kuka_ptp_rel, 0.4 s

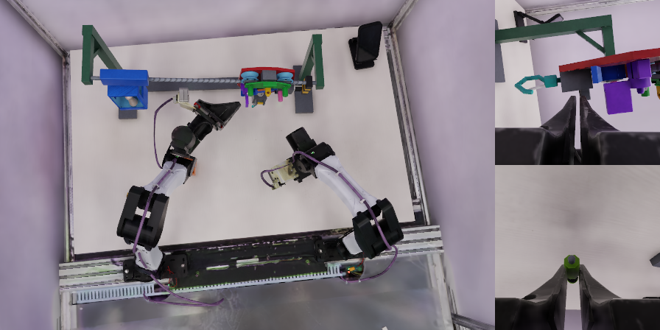R joints 25 92 61 -53 1 -86, 282 -215 73, 10 3 -99, 92 37 10, 13. L joints -24 110 56 59 21 -86, 441 8 224, 71 -70 6, -11 -2 99, 3. Camera 40 21 1391, 19 -3 -98, -10 -99 1

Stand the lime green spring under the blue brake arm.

R: PTP_REL {A1 -1.17, A2 -5.95, A3 -2.07, A4 7.39, A5 -5.19, A6 10.21}
R: GRIP(0.0)
